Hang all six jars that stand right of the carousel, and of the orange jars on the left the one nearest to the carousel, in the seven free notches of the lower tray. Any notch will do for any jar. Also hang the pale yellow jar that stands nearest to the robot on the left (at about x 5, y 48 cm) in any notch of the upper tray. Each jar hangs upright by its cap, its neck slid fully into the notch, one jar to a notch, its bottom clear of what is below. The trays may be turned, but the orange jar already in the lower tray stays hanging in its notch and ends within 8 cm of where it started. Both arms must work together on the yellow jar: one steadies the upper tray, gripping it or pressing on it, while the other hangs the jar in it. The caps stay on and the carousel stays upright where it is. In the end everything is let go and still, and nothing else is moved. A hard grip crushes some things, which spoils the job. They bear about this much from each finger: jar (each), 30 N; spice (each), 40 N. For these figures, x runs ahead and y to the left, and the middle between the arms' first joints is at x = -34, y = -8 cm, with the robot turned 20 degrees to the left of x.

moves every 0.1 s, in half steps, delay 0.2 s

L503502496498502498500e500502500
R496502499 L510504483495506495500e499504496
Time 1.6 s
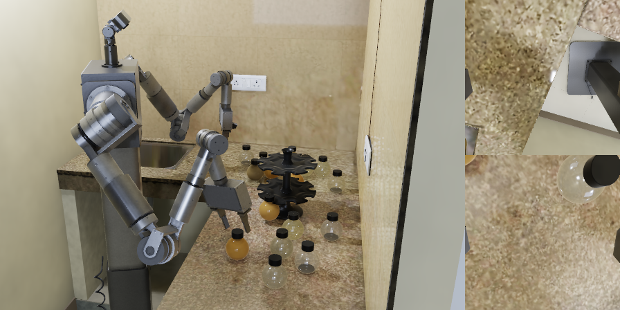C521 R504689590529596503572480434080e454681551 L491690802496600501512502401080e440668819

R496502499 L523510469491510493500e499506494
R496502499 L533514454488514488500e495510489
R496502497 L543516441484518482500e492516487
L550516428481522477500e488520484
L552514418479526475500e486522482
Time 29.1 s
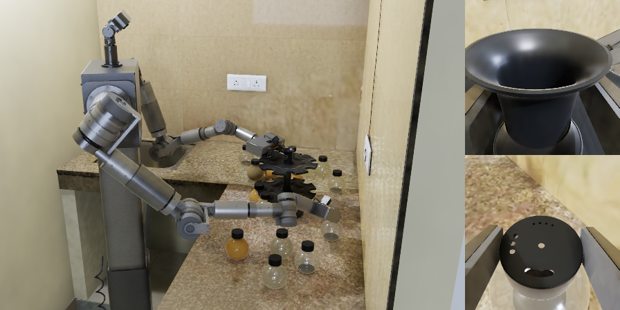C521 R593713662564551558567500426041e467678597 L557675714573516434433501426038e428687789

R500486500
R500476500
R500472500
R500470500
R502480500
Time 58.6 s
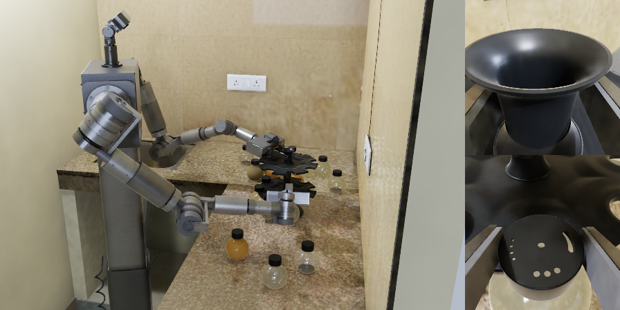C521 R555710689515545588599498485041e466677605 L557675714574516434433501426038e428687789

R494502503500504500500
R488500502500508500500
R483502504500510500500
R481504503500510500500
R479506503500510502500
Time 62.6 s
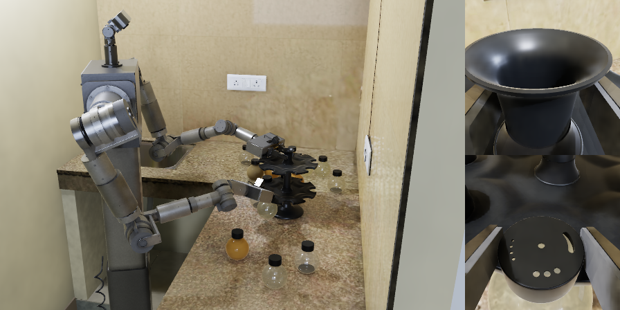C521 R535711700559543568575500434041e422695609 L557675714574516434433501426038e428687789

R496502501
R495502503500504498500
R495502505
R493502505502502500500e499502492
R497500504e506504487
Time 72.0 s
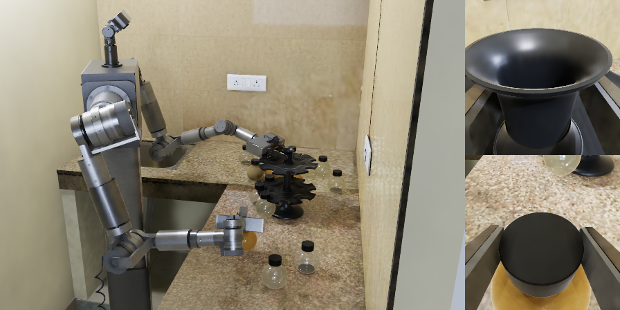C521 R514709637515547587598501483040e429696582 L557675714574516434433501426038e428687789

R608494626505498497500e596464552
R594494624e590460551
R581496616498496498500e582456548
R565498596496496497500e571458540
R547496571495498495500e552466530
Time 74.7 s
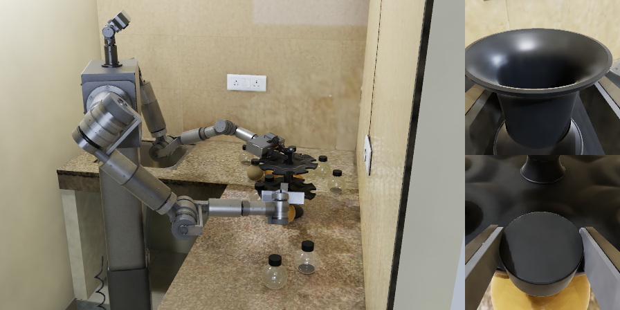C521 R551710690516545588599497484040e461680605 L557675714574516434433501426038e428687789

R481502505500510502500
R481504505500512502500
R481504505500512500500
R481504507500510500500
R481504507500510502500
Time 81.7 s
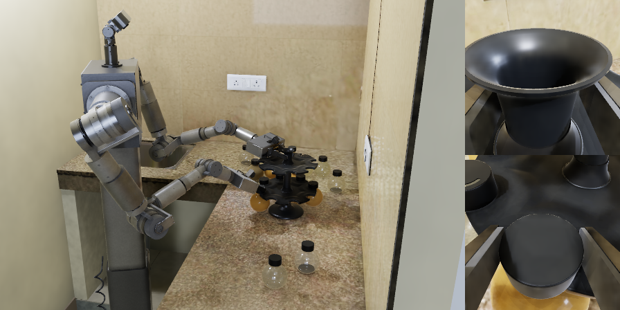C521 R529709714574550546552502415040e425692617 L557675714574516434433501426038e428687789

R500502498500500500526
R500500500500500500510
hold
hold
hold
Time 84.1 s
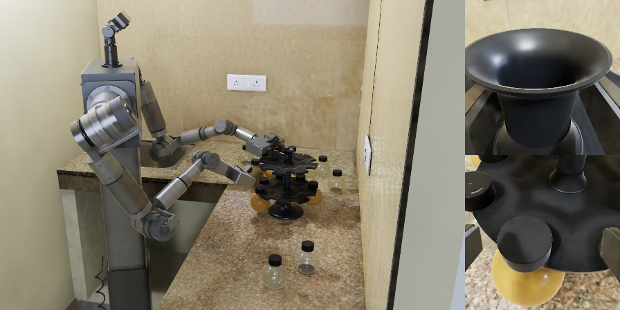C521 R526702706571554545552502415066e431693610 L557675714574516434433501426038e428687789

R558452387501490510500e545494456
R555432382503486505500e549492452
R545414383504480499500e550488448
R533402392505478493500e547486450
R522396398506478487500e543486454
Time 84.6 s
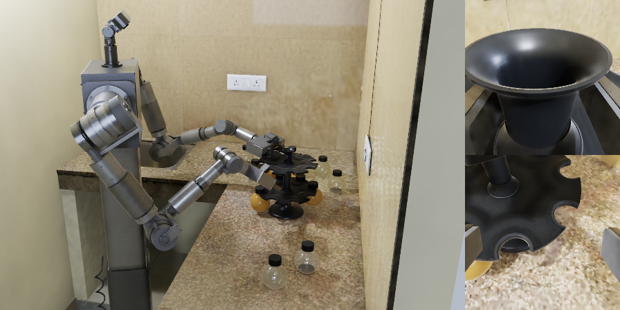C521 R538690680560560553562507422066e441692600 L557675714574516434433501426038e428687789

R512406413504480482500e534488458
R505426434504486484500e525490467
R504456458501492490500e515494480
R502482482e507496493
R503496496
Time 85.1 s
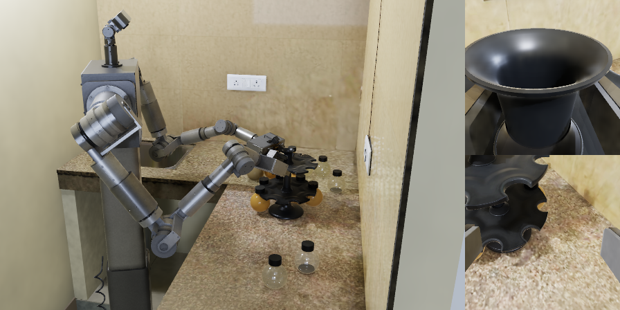C521 R542668658555551566576501435066e450689590 L557675714574516434433501426038e428687789

hold
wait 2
R503506494e500500498
R513522482495498503500e503498492
R525544465493494505500e510496483
R536560448491490507500e512494473
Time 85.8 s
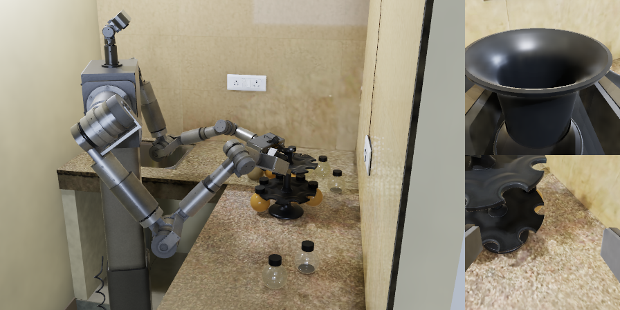C521 R542667656555551567577500437066e452689588 L557675714574516434433501426038e428687789

R542574429489488509500e517492468
R546578416491486507500e517490462
R541580407495486507500e516488456
R536576402497486506500e517486454
R530572399501484504500e517484452
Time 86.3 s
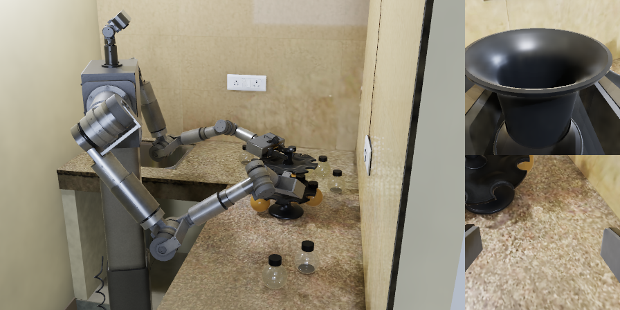C521 R552685640544559568585499447066e455687581 L557675714574516434433501426038e428687789

R524564400506486503500e517484452
R520552404508488499500e515484454
R512540417508490497500e512484457
R508528428510492497500e511484463
R506520440511494495500e508486469
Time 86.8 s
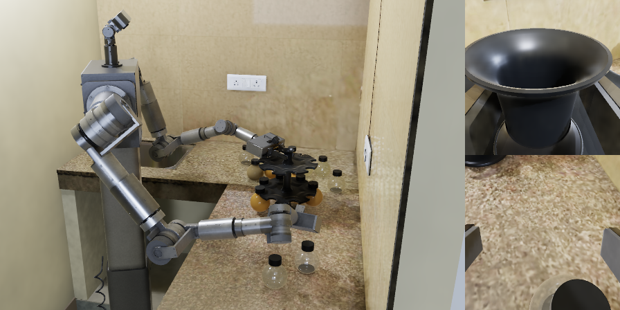C521 R558702615533557575592500460066e459683570 L557675714574516434433501426038e428687789

R504514454508498497500e505490477
R502508472e504494486
R501502490e503498496
hold
hold
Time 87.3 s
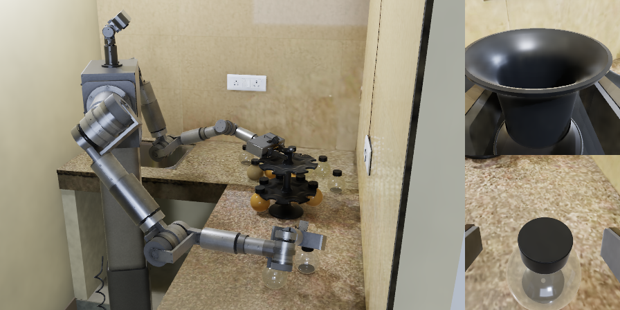C521 R559706604531551580593501464066e461680564 L557675714574516434433501426038e428687789

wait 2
R507516511e503500506
R516544531e507500519
R513546534e507500521
R505522521e505500511
R501504506
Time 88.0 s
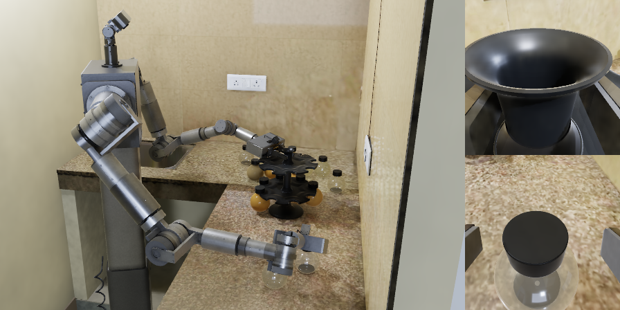C521 R561710605532551580593500463066e461680565 L557675714574516434433501426038e428687789

hold
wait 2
R499502504500498498495
R499502506500498498495
R499500504500500500492
R500500502500500500492
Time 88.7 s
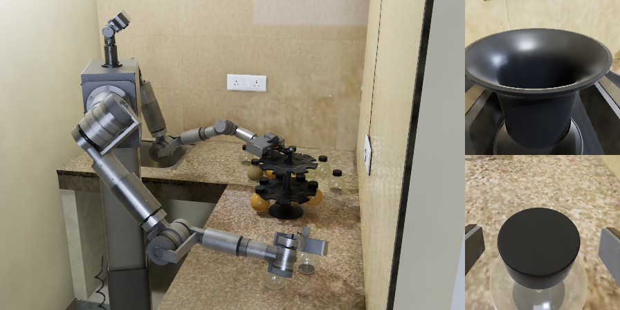C521 R562714608531551580593500464062e462680566 L557675714574516434433501426038e428687789

R500500502500500500492
R502500500500500500492
R500500500500500500492
R500500500500500500492
R500500500500500500492
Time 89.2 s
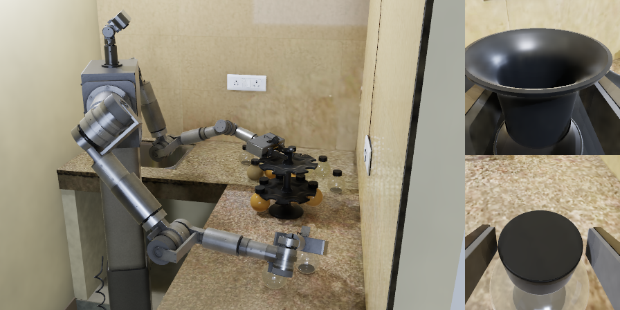C521 R562714609531551580593500464048e462680566 L557675714574516434433501426038e428687789

R500500500500500500492
R500500500500500500492
R500500500500500500495
R500500500500500500495
R500500500500500500506
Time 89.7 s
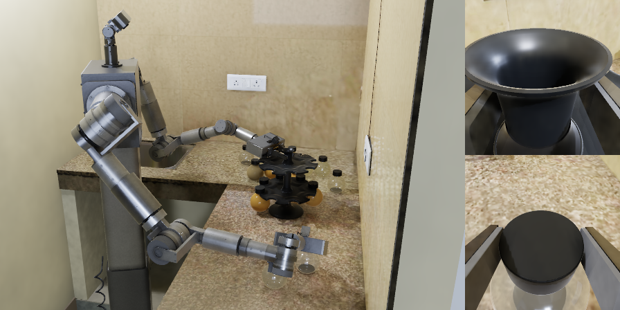C521 R562714609531551580593500464040e462680566 L557675714574516434433501426038e428687789

hold
hold
R500488500
R500476500
R502472500
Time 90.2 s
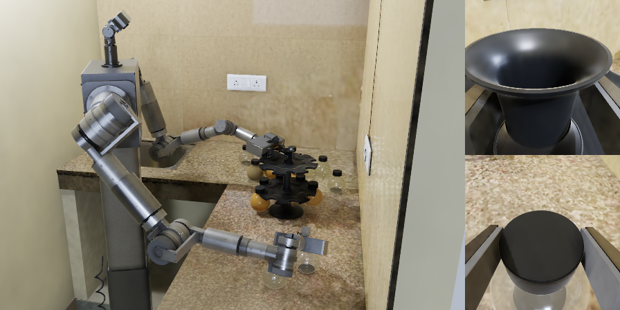C521 R562714609531551580593500464040e462680566 L557675714574516434433501426038e428687789

R502472500
R500472500
R500472500
R500484500
R502496498
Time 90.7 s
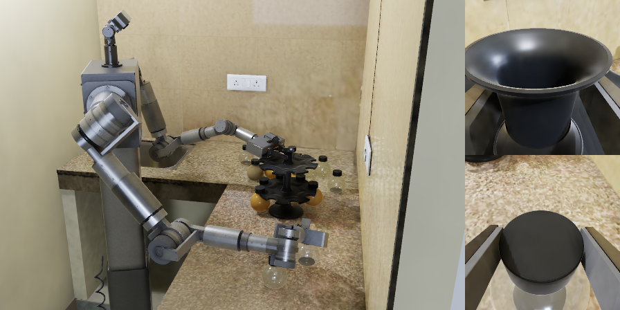C521 R561707609531551581593500464040e463680566 L557675714574516434433501426038e428687789

hold
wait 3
R506506541502498500500e505502521
R516518648506492501500e518500571
R514522762508482499500e529494627
R493514826508476497500e531482656
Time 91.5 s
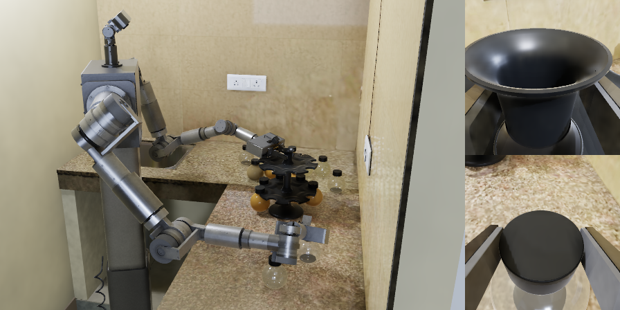C521 R563706616531550581594500465040e464679570 L557675714574516434433501426038e428687789

R486498704506484497500e515486597
R472490672503484496500e509484582
R479496651501488496500e508482572
R482492588502492498500e502490541
R497494520
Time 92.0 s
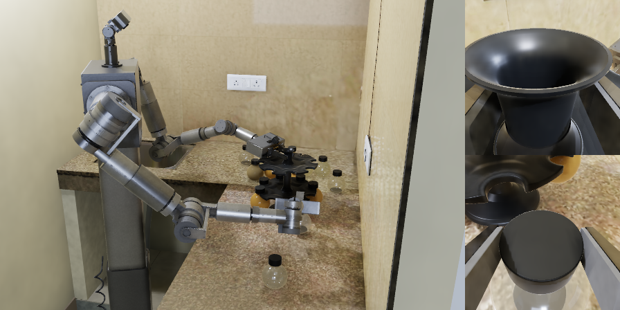C521 R562709674520546586598499478040e469677596 L557675714574516434433501426038e428687789

hold
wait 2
R499506508
R498512514
R496508518
R495500520
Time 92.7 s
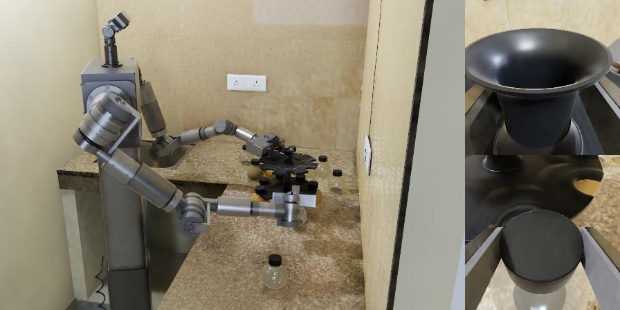C521 R561709681518546587598498480040e469676601 L557675714574516434433501426038e428687789

R495498520
R496500518
R498500514
R498500514
R498502514
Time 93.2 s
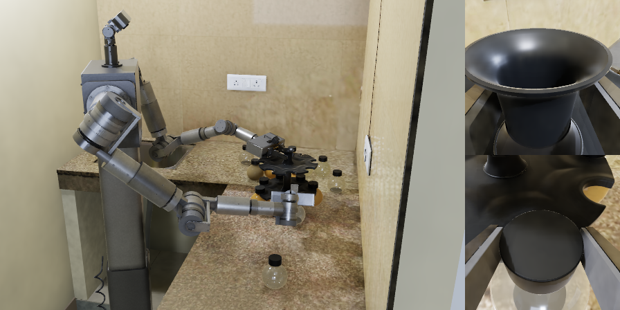C521 R560709686519545587598498480040e468675603 L557675714574516434433501426038e428687789

R498504514
R496504512
R497504510
R499504508
R499504506
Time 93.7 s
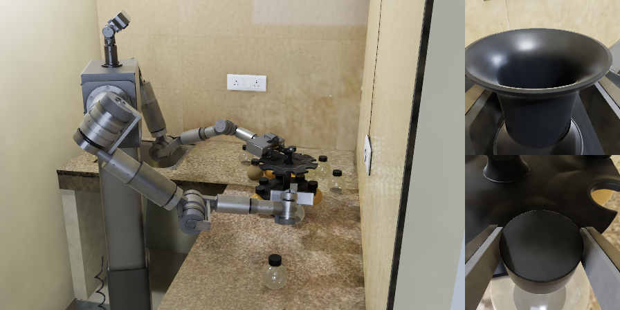C521 R560710689519545587598498480040e468675605 L557675714574516434433501426038e428687789

R492502501500504500500
R486500500500506500500
R482504499500506500500
R482504499500508500500
R482504499500510500500
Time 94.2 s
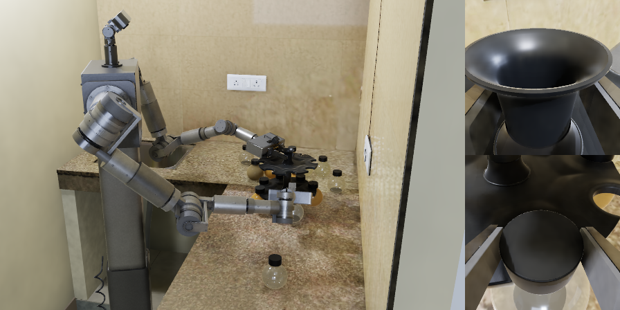C521 R559710690521545587597498478040e466677606 L557675714574516434433501426038e428687789

R480504501500508502500
R480504501500508502500
R484502502500508500500
R481504503500508500500
R481504503500508500500
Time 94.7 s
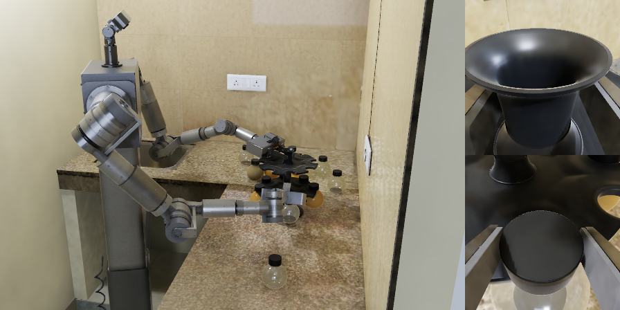C521 R555710689528545585595498470040e457683606 L557675714574516434433501426038e428687789

R481502503502508500500
R481502503502508500500
R481504503500508502500e473514494
R483502506500508502500e475514492
R483502504500506500500
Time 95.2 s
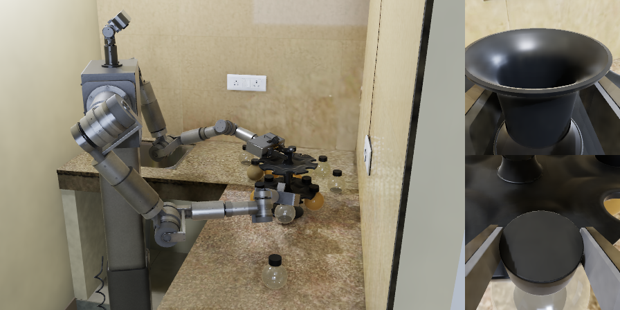C521 R550710690535545582592499461040e448687608 L557675714574516434433501426038e428687789

R481504505500506500500
R483502506500508500500
R481502505500508502500
R481502507500508502500
R483502508500508500500
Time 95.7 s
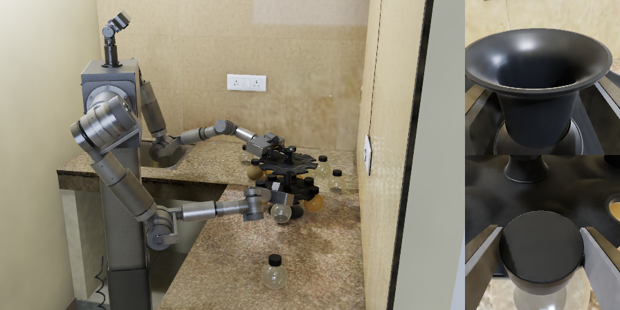C521 R547710691541545579589499455040e441690608 L557675714574516434433501426038e428687789

R482502510500508500500e475510490
R482502510502508500500e480510487
R483504508500506500500
R483502508500508502500
R485502508500508500500
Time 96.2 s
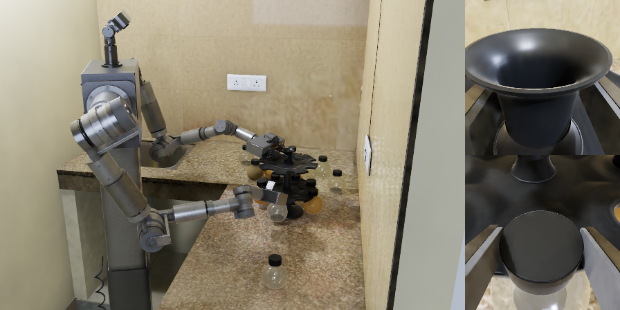C521 R543710693547545576585499448040e434692608 L557675714574516434433501426038e428687789

R484500510500508500500
R484502512500508502500e483506494
R484500512502508500500e485506490
R485502508500506500500
R484504510500508502500
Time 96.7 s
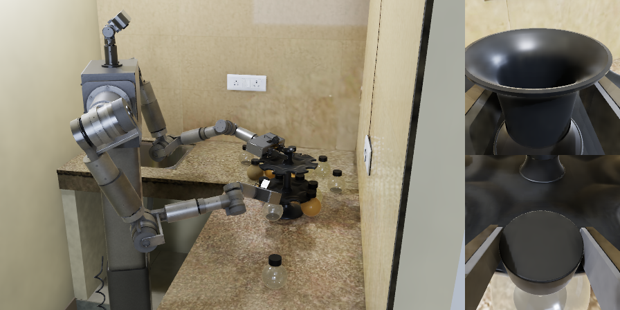C521 R539710695553545572580501440040e427694610 L558675714574516434433501425038e428687789

R491500509
R491498509500504500500e497504490
R493500507500506500500e498506486
R493502507
R493502507500504500500
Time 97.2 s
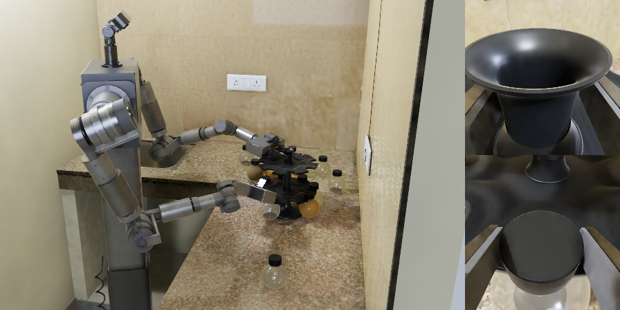C521 R537710697557545569576501436040e424694610 L557675714574516434433501426038e428687789

R493500507
R491500509500504500500e497502494
R493500505e502504486
R493502505500502500500
R495500505502504500500
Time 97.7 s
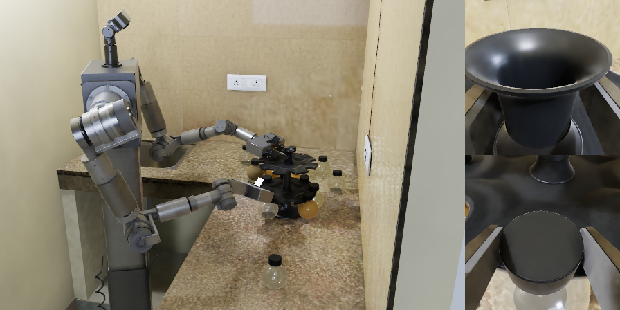C521 R535710699560545567574502433040e422695610 L558675714574516434433501426038e428687789

R495500505502504498500
R495502505e502504486
R495500505500502498500e506504483
hold
R498502500
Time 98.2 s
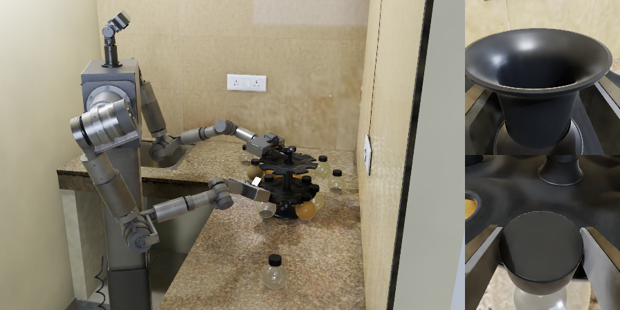C521 R533710701562543566572503431040e420695609 L558675714574516434433501426038e428687789

R495502503502502500500
R495500503502504500500
R497500504e501502490
R497500506500502498500e506504485
R495502503
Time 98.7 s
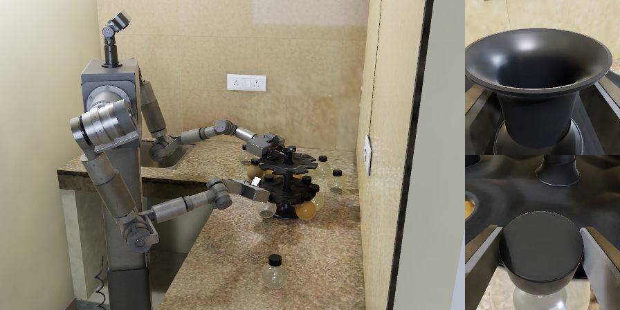C521 R533710702564542565571502429040e420695608 L557675714574516434433501426038e428687789

R496502501500502498500
R500500502
R501502504
R504502503502500498500e514502484
Re512504484
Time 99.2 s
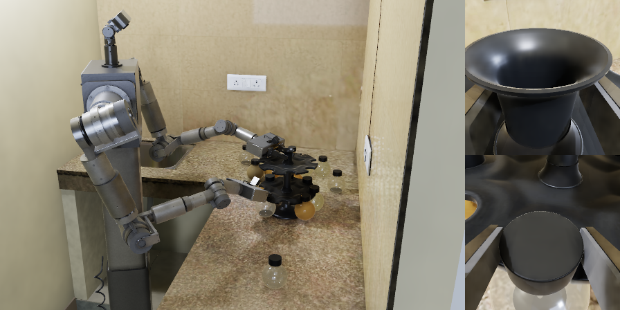C521 R533710702565541564569501428040e420696607 L558675714574516434433501426038e428687789

hold
hold
hold
hold
R500502498498500500526
R500502498498500500526
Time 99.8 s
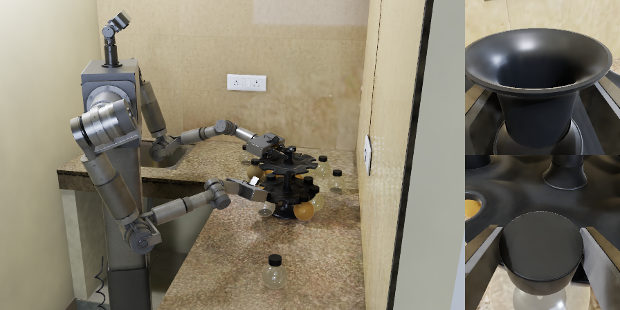C521 R532710703565540564570502428040e420696606 L558675714574516434433502426038e428687789

R500500500500500500509
hold
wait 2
R500496500
R500492500
R497484495
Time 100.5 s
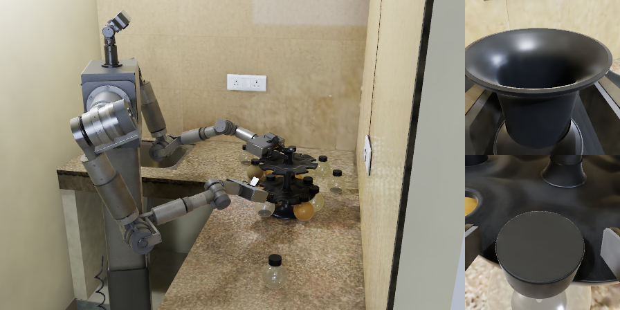C521 R532711703565540564570501428066e420696606 L557675714574516434433501426038e428687789

R491476491
R491480493
R491482491e502504486
R490480488e502504482
R488478486
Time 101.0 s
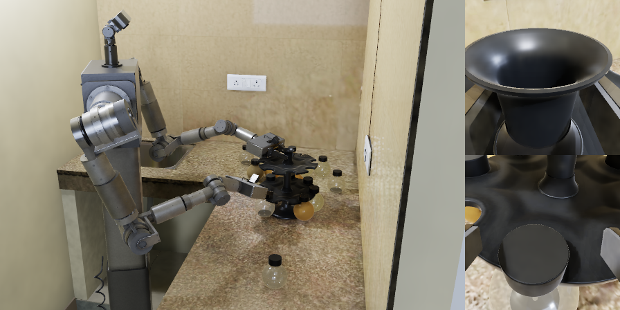C521 R531706701566540564570501428066e420696605 L557675714574516434433501426038e428687789

R490482488
R495492493
hold
hold
hold
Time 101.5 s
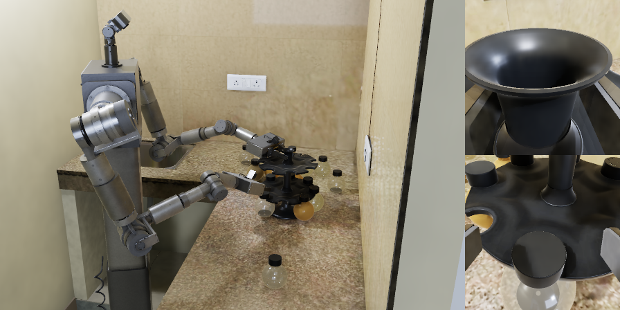C521 R529702699565540564570501428066e419697603 L557675714574516434433501426038e428687789

hold
R503502490500500502500e502500498
R513504461497500506500e510502487
R527504423497498510500e520502471
R535496392496494512500e532502456
R534482372496492512500e538500447
R527460362497488506500e541498439
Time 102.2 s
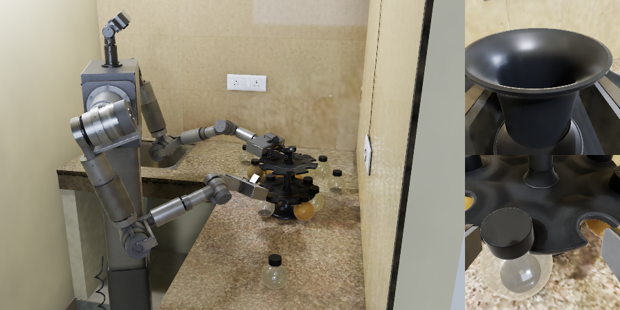C521 R531704691562545564571503429066e420697601 L557675714574516434433501426038e428687789

R514442359498484500500e541494435
R501428365501480496500e541492435
R493422376499480492500e539490439
R484426397499482490500e534488446
R485440421499486490500e524490457
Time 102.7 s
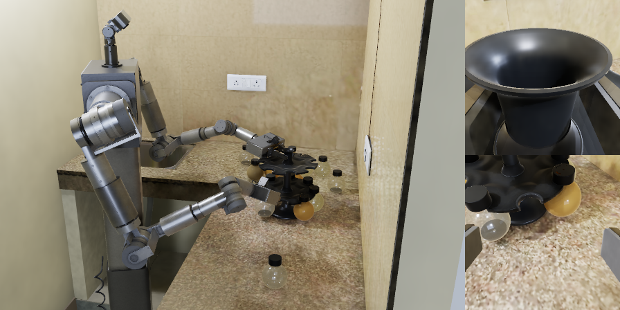C521 R533690654548548573582506443066e431696584 L557675714574516434433501426038e428687789

R491464452499492492500e515494476
R499484480e507496491
R501498496
hold
hold
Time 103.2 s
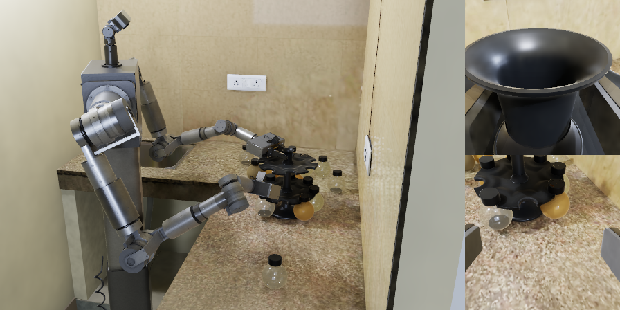C521 R530679640544545578587500451066e436694576 L557675714574516434433501426038e428687789

hold
R503508490498498502500e507498495
R513532461492496503500e512494484
R524558427487492504500e519490468
R527578395487488506500e524486455
R524582370489486509500e528480443
R516576359491484509500e531476438
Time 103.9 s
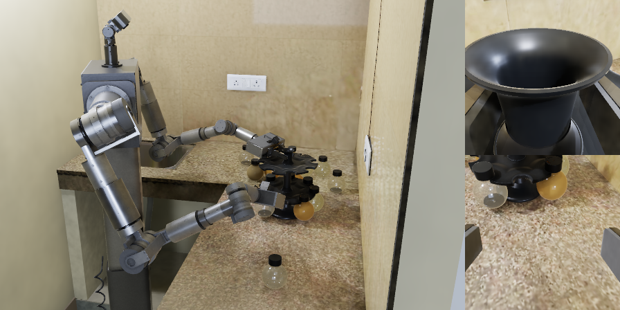C521 R532686633540550577589499455066e438693573 L557675714574516434433501426038e428687789

R508562358497484506500e529472435
R499542365504484503500e525470437
R489526375506484501500e524470441
R488510399508488497500e517472450
R490500426509492495500e511478461
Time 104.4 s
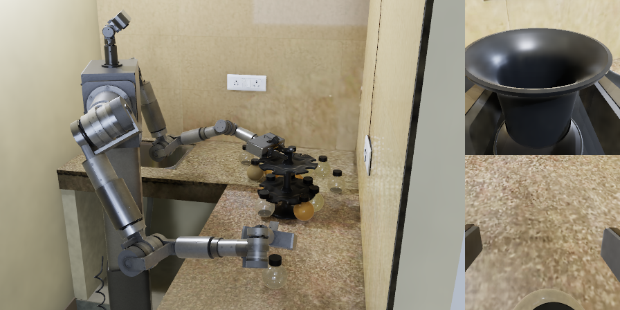C521 R534706595522556580596501473066e445687557 L557675714574516434433501426038e428687789

R494498457506496497500e507486477
R499498482e503494490
R501500496
hold
hold
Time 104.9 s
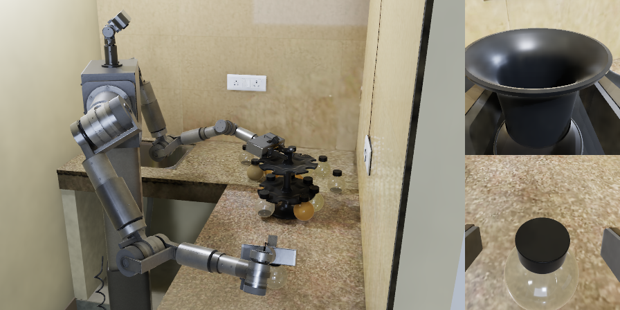C521 R532706582519550584598500479066e448683549 L557675714574516434433501426038e428687789

hold
R503514510e499504508
R507542533e497510522
R509548540e497512524
R501526522e498506512
R499506506
hold
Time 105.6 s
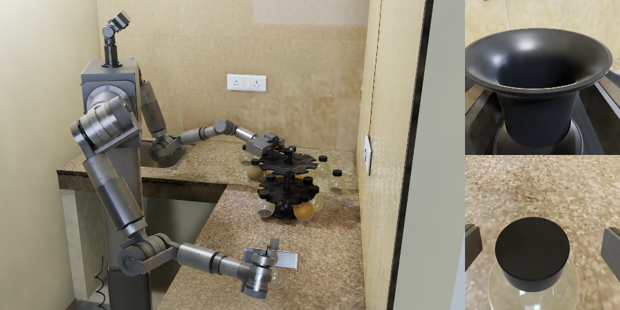C521 R534711586520550584598499478066e448684552 L557675714574516434433501426038e428687789

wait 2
R496506501500500500495
R494510503500500500495
R495506503500500502492
R500502502500500502492
R500500500500500500492
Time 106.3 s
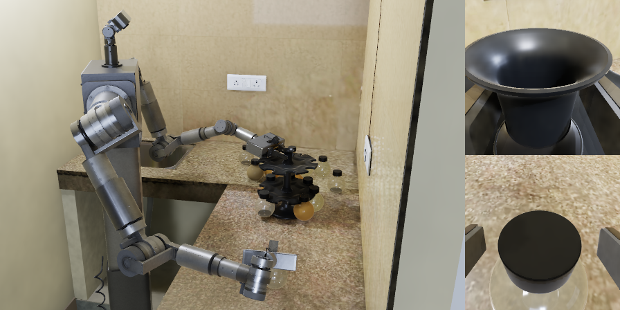C521 R533713587519550584598499478060e447684553 L557675714574516434433501426038e428687789

R500500500500500500492
R500500500500500500492
R500500500500500500492
R500500500500500500492
R500500500500500500492
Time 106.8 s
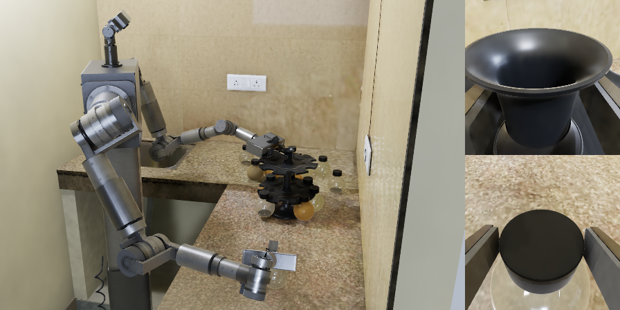C521 R533714587519550584598500478046e447684553 L557675714574516434433501426038e428687789

R500500500500500500492
R500500500500500500495
R500500500500500500495
R500500500500500500506
hold
